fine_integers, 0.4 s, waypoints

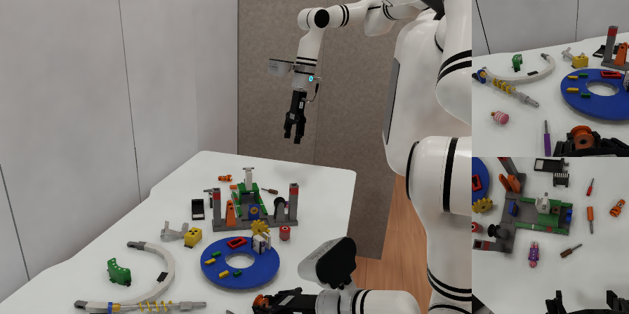R 310 -262 174, 8 14 -99, 59 -80 -7, 62. L 246 252 18, 79 -34 -51, -39 -92 1, 29. Camera 117 763 515, 32 -88 -37, -94 -34 0
31020,-26193,17365,-28766,-9401,-1865,6200,24573,25203,1757,25109,-5112,14342,2922

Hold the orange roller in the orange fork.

31029,-26210,17350,-28778,-9396,-1866,6200,24557,25113,6751,25089,-5107,14340,0
